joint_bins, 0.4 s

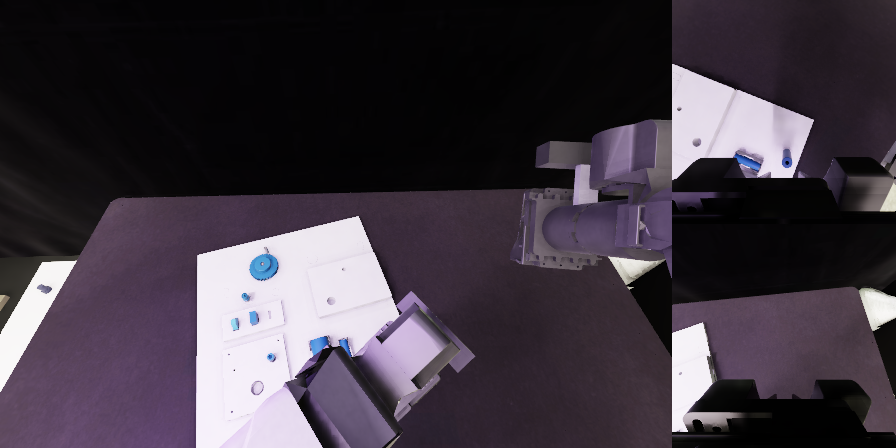R joints -10 89 80 -47 1 0, 362 -315 169, 56 -11 -82, -18 -98 1, 21. L joints -57 102 76 -40 -1 0, 212 -69 75, 24 -34 -91, -83 -56 -1, 38. Camera 166 -20 565, 58 -2 -81, -7 -100 -3

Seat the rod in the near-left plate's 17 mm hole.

128 128 128 128 128 128 72 129 128 127 129 129 128 132
